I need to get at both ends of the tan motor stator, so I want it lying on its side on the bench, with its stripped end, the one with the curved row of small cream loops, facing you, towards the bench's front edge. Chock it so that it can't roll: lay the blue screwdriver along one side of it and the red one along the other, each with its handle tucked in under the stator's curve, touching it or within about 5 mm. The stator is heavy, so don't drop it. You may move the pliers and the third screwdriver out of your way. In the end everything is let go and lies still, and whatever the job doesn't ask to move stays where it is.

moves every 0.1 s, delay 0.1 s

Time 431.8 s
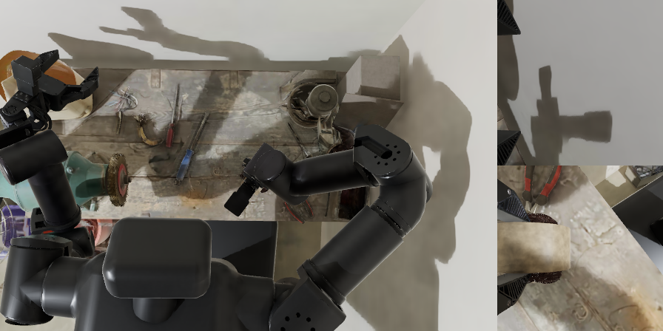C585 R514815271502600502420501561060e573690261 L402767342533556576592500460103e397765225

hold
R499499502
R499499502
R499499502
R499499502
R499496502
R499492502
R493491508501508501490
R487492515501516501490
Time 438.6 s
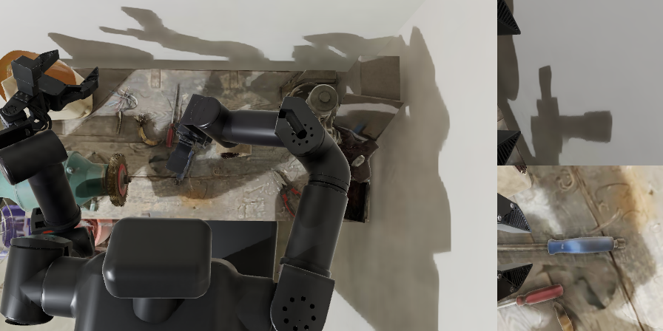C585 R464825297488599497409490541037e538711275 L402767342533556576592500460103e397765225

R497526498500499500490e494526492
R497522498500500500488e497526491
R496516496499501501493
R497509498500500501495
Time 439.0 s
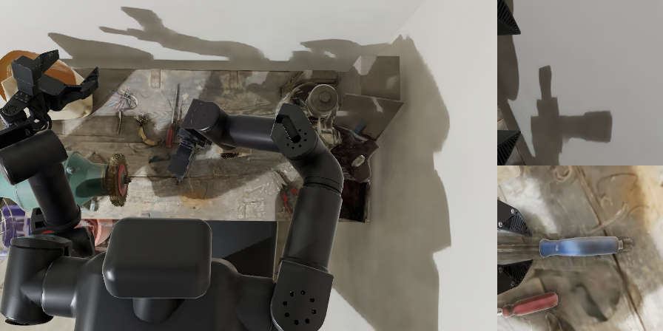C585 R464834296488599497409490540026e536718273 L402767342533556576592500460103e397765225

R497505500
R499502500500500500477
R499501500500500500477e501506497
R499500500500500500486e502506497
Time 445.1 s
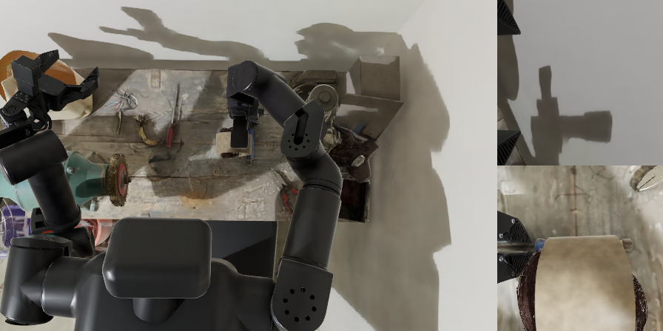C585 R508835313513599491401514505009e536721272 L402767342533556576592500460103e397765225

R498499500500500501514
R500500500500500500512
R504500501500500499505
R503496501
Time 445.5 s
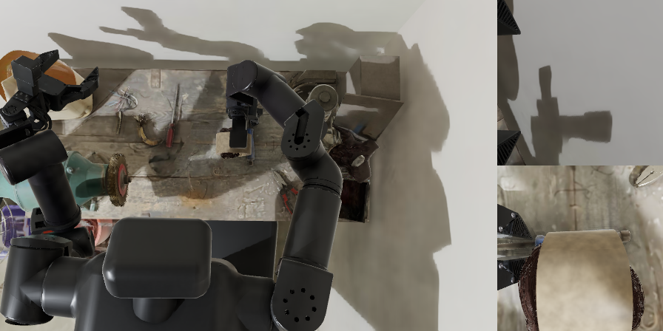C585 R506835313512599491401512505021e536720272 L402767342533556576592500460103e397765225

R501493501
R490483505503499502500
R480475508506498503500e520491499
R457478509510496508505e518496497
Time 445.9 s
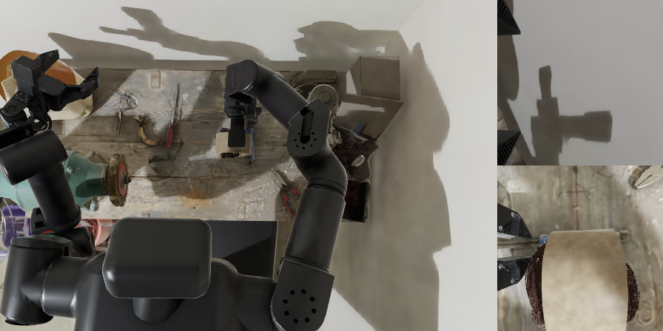C585 R504830314511599494401512504021e539718273 L402767342533556576592500460103e397765225

R438485509513496512505
R430491504513498513510
R431494503512500513508
R432497500510504511509
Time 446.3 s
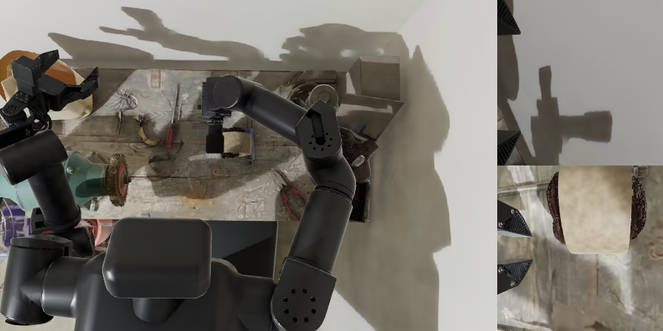C585 R480824319496599513400496502028e542719272 L402767342533556576592500460103e397765225

R431499499509507511506
R442500496506508509500
R456501494503508506500
R474501496502506503500e487517493
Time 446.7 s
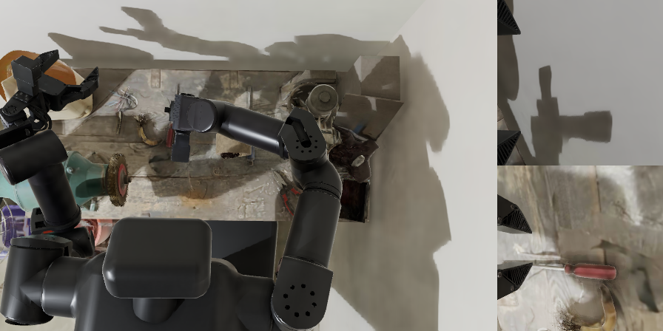C585 R456823320485595526402482511035e536725270 L402767342533556576592500460103e397765225

R485502497501503502500e493513494
R494503498
R498501499
hold
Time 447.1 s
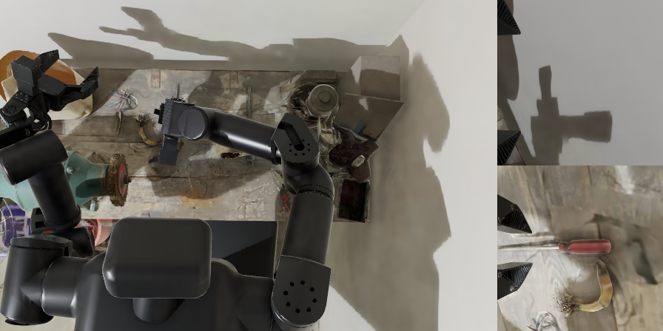C585 R450823319484595528403479515035e532729268 L402767342533556576592500460103e397765225

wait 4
R500508503
R499515504
R498522504500500499491
R496526505499500499491
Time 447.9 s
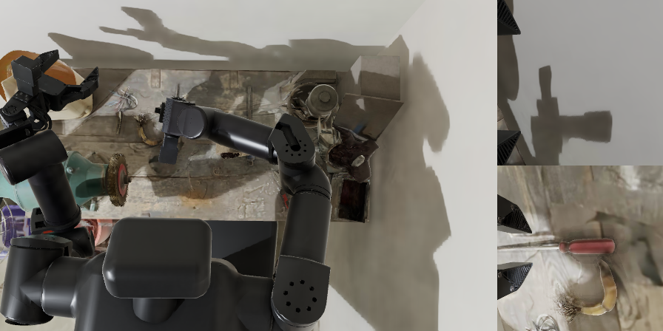C585 R450827321484594529404479515034e530730268 L402767342533556576592500460103e397765225

R497522504499500500489
R498516502500500500493
R499510501
R498506499
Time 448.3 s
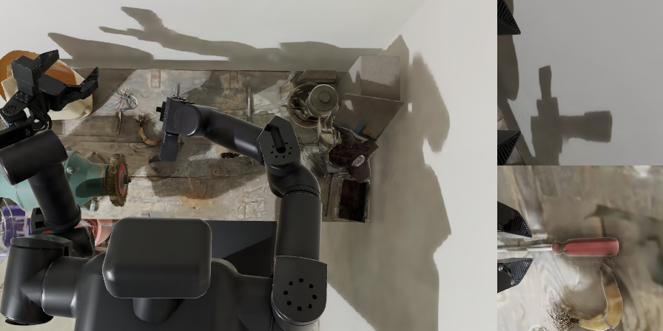C585 R449834323484594529404479516024e524732267 L402767342533556576592500460103e397765225

R499503500500499500477
R500502499500499500477
R500501499500500499486
hold
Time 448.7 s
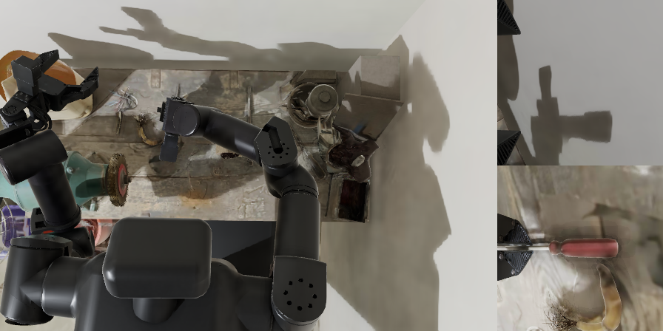C585 R448835323484595528403479515005e523732267 L402767342533556576592500460103e397765225

hold
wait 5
R502493499
R504485499
R522476498
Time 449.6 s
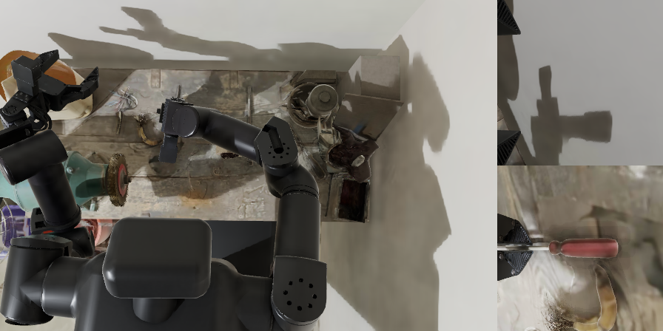C585 R449834322485595528403480515005e525732267 L402767342533556576592500460103e397765225

R539472496
R557485493500498501496
R562496491500495501496
R553512495500492499496
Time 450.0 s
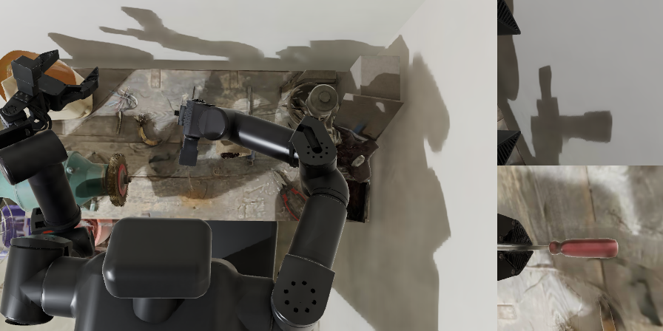C585 R465828318483595527403479513005e543729266 L402767342533556576592500460103e397765225

R536520500501488498496
R521514502501492499496
R516505503
R507499503
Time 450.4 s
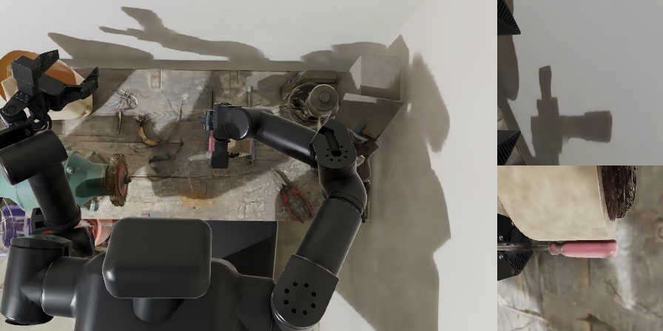C585 R479834317481595525402480501005e552726264 L402767342533556576592500460103e397765225

R502498502
R500498502
R500498502
R500498502
R500498502
R500499502
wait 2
R502500501
R505501500
R507502500
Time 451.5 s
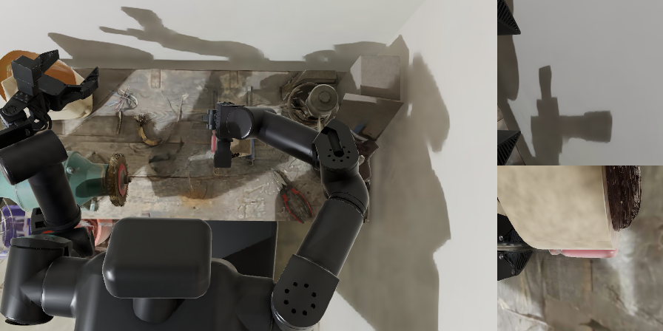C585 R480834318481595526402480501005e553726264 L402767342533556576592500460103e397765225

R506503500
R507503499
R507503499
R506503499
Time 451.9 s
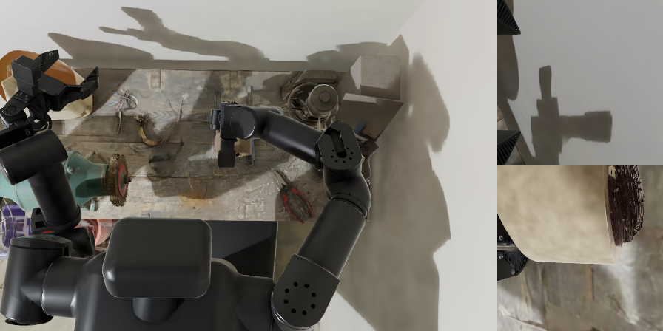C585 R483834318481595526402480501005e554726264 L402767342533556576592500460103e397765225

R504502499
R504502499
R504502499
R504502499
R504502499
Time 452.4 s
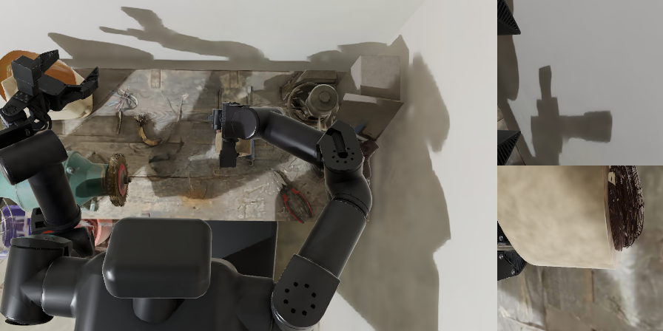C585 R483834318480595526402479501005e555726263 L402767342533556576592500460103e397765225

R502501500
hold
hold
hold
R500500500500500499519
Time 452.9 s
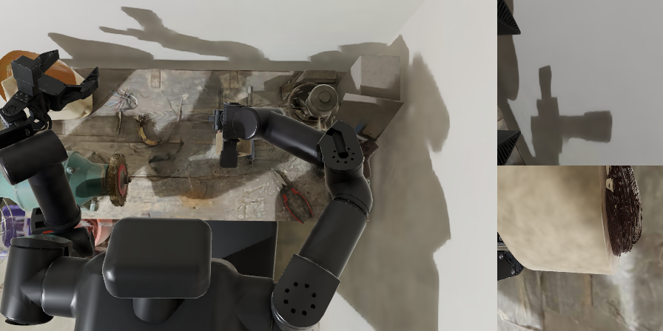C585 R484835318481595526402480501005e555726263 L402767342533556576592500460103e397765225

R500500500500500499519
R498499500500500501515
R497498500500500501506
R499495500
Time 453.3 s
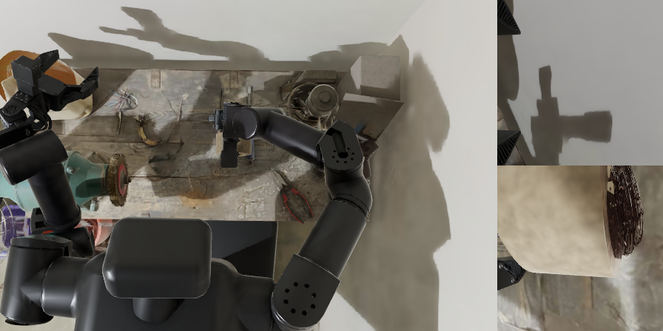C585 R485835318482595526402481501021e555725264 L402767342533556576592500460103e397765225

R500491501
R505476504495501499500
R510462505491501499500
R513454512484503498514
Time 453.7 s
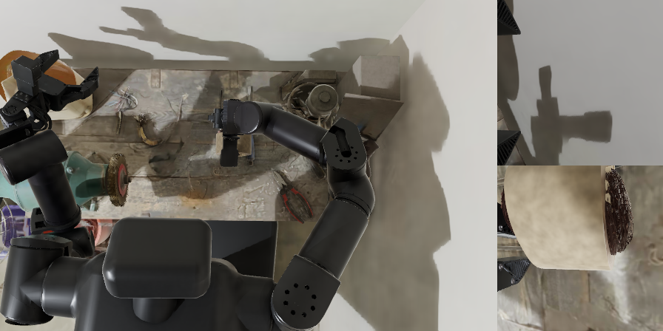C585 R486829316483597519402482502022e554722265 L402767342533556576592500460103e397765225

R517457509476504495514
R515460514483503496521
R515465513489503497515
R511479506494502498510
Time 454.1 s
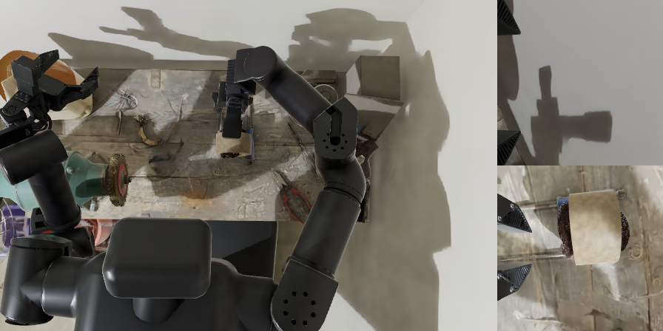C585 R492812318487599492401488511040e547713272 L402767342533556576592500460103e397765225

R506489505499501499505
R502496499
R501498500
hold
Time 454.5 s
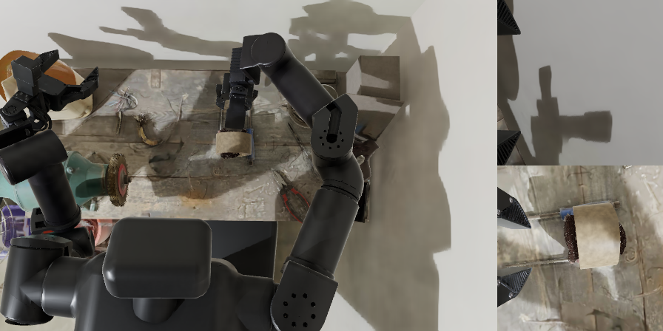C585 R494808319489599489401490513047e546711273 L402767342533556576592500460103e397765225

hold
hold
hold
hold
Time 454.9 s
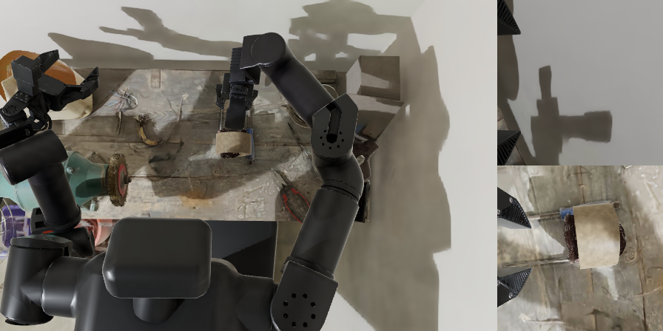C585 R494808319488599489401490513047e546711273 L402767342533556576592500460103e397765225

hold
hold
hold
hold
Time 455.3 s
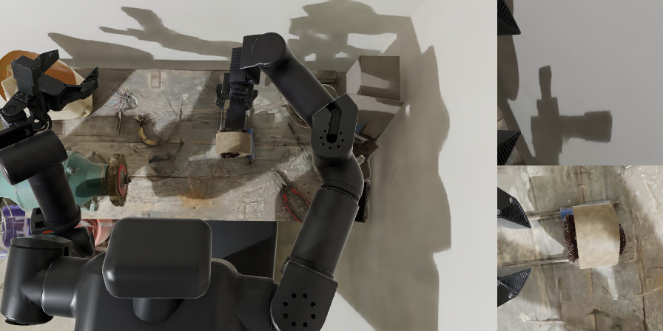C585 R494808319488599489401490513047e546711273 L402767342533556576592500460103e397765225

hold
hold
hold
hold
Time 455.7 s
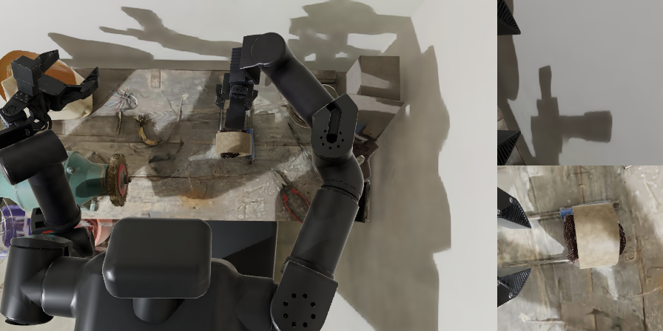C585 R494808319488599489401490513047e546711273 L402767342533556576592500460103e397765225

done
